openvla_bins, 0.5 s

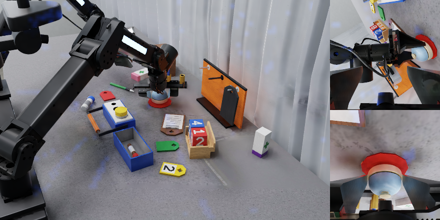R -20 -47 1191, 3 42 91, -100 -1 3, 61. L -133 -176 1159, 67 62 -41, 15 43 89, 72. Camera 611, 0 -85 -53

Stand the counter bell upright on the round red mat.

128 130 129 128 128 128 153 128 128 128 128 128 128 220
